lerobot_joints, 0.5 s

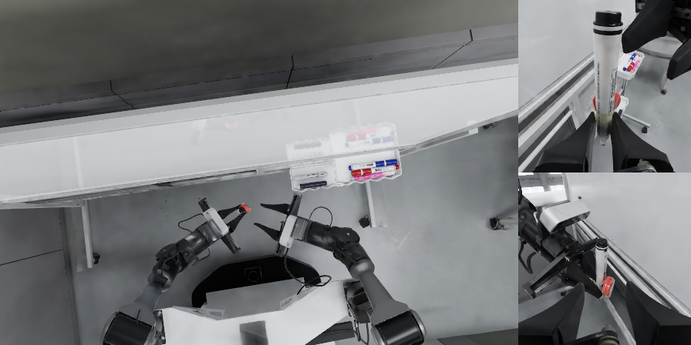R joints 13 81 -26 -66 -50 37, 263 -58 68, 43 84 -32, 89 -46 -1, 42. L joints -32 98 -33 43 -44 -21, 282 -1 4, 41 -81 -41, -89 -45 -1, 14. Camera 301 -40 1339, 6 -2 -100, -14 -99 1
{"right_j1.pos": 13.0, "right_j2.pos": 81.1, "right_j3.pos": -26.4, "right_j4.pos": -66.2, "right_j5.pos": -50.3, "right_j6.pos": 37.3, "right_grip.pos": 43, "left_j1.pos": -31.8, "left_j2.pos": 98.3, "left_j3.pos": -32.6, "left_j4.pos": 43.2, "left_j5.pos": -44.1, "left_j6.pos": -20.7, "left_grip.pos": 14}

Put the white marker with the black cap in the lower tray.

{"right_j1.pos": 13.1, "right_j2.pos": 79.7, "right_j3.pos": -26.9, "right_j4.pos": -65.1, "right_j5.pos": -50.0, "right_j6.pos": 38.1, "right_grip.pos": 42, "left_j1.pos": -31.9, "left_j2.pos": 98.0, "left_j3.pos": -32.6, "left_j4.pos": 41.4, "left_j5.pos": -44.7, "left_j6.pos": -20.9, "left_grip.pos": 0}
